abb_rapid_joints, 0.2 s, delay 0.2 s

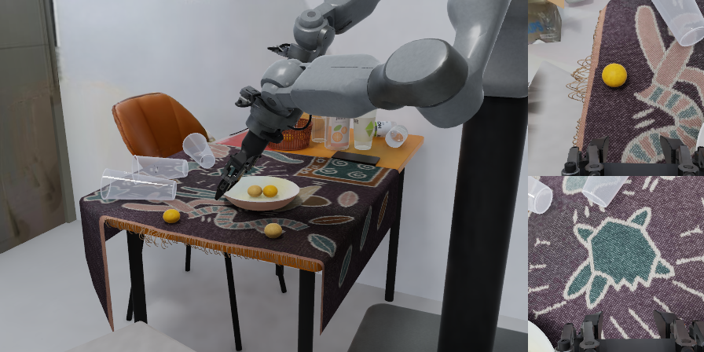R joints 17 54 -80 88 146 -7 50, 555 -110 120, 33 8 -94, -19 -97 -15, 54. L joints 46 -46 6 -96 -79 42 -44, 517 265 82, 54 1 -84, 5 -100 2, 56. Camera -13 1267 493, 38 -87 -31, -92 -40 0
T_ROB_R: MoveAbsJ [17.5,54.1,-79.5,88.3,146.4,-7.0,50.4], vmax, fine, tool0;
T_ROB_R: g_MoveTo 54.4;
T_ROB_L: MoveAbsJ [45.5,-46.1,6.0,-95.7,-79.4,41.5,-44.4], vmax, fine, tool0;
T_ROB_L: g_MoveTo 55.6;

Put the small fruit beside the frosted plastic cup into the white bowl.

T_ROB_R: MoveAbsJ [16.5,46.1,-78.2,86.6,146.2,-0.5,54.4], vmax, fine, tool0;
T_ROB_R: g_MoveTo 55.4;
T_ROB_L: MoveAbsJ [19.9,-48.7,27.0,-73.2,-93.3,41.7,-42.6], vmax, fine, tool0;
T_ROB_L: g_MoveTo 55.2;
